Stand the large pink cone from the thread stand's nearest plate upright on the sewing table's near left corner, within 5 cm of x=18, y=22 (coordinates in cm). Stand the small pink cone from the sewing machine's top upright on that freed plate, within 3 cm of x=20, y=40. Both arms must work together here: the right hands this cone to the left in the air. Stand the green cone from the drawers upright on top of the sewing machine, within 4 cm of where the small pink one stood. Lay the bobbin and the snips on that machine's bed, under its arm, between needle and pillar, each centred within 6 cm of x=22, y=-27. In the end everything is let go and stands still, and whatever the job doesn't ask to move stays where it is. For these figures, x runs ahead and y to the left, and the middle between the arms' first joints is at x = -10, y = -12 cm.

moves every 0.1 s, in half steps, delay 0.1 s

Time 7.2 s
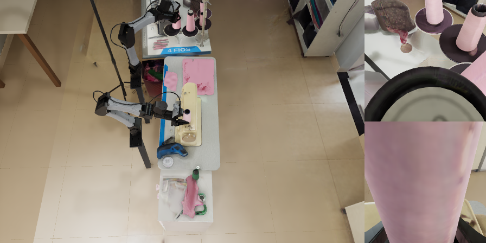C564 R509854429596526492492500400047 L493848633554559559573501432052

hold
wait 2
R493482519500492502490 L497482481495502503490
R487468538499484506490 L490466464493502505490
R485454562499470504490 L489452445495506503490
R484450582500460500490 L487438437500508500490
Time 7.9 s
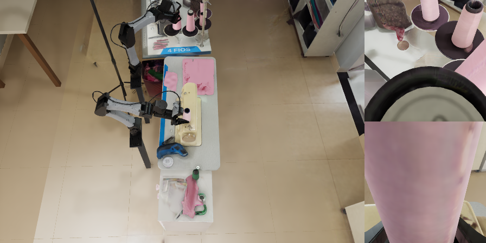C564 R509852430596526493493500400047 L493847631554562557572501431052

R480470592500452502490 L480438428505512495490
R479490600499446506490 L476432417510514492490
R478496604499444506490 L474442414512516488490
R478496606497442504490 L475464412510516490490
R475496607498440502490 L475494421507516493490
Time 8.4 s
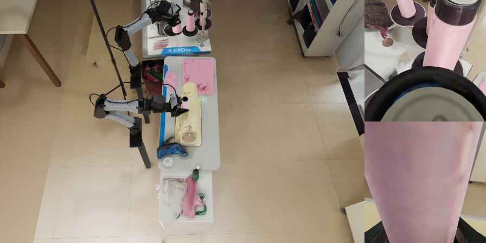C564 R506844447595523522522501402047 L493841614560562550564500423052

R476498603498440502490 L478506427507516495490
R478500604497440504490 L477516435507514493490
R478500606498440502490 L480516440510514490490
R476498605498438502490 L481520448513514486490
R472498603498438500490 L486520455513512484490
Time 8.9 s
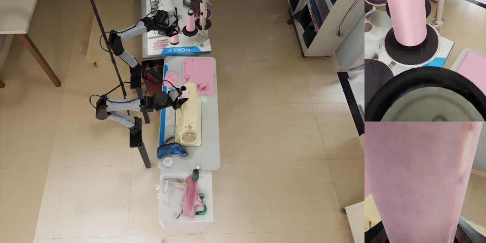C564 R504843463584523549551501414047 L489849600564564542556499417052

R472496601498440498490 L488524461513512484490
R472494603500440498490 L492524466513510484490
R472494603501438496490 L495528471513510482490
R473494599501440496490 L496530475513510482490
R471496596501440496490 L497532481513508482490
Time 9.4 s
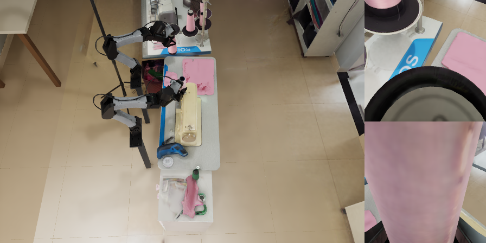C564 R501845484559525577579502439047 L484865588568564536548498412052

R469498594501442496490 L501530484513508482490
R473500587500446498490 L504528490513506482490
R476502579500448498490 L505526495513504482490
R478504567500456500490 L508518501513502484490
R480506559500460500490 L507510505513502484490
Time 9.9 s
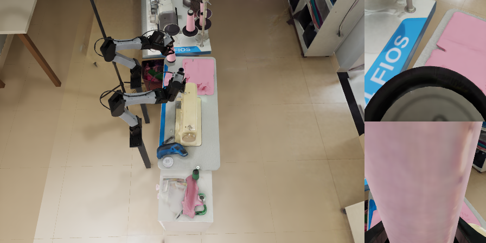C564 R499845500533524591594501466047 L482881583569565532544498410052

R479508541500472502490 L510490510513500484490
R480510533499476504490 L510488512513500486490
R481510529499478506490 L510490512510500488490
R483510526499480506490 L508490512510500488490
R484512524499482508490 L504494511510498492490
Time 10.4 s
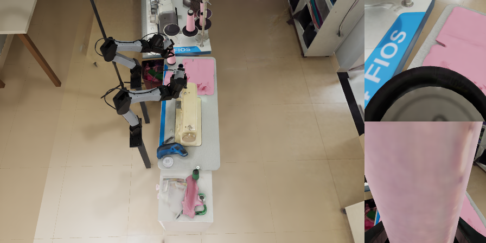C564 R498845507521523595598498479047 L482886582571563533543498410052

R482516521499482508490 L504492511510498492490
R482514519499484508490 L506488511510498490490
R484514520499484508490 L507490509510500490490
R484514520499484508490 L507492509508500491490
R484512520499484508490 L505492509508500491490
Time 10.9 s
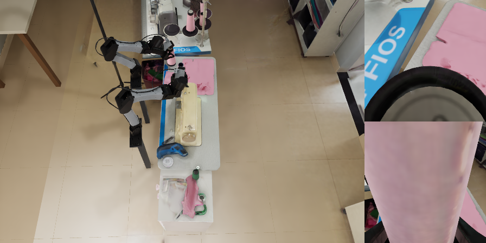C564 R498846510516523596599498484047 L482888582571563533543498410052

R484514520496484510490 L503498509507498495490
R485514518496486510490 L499502508507498495490
R483512513498488510490 L497500508507498497490
R482514509498490510490 L495500507
R483514507498490510490 L495500505504498499527
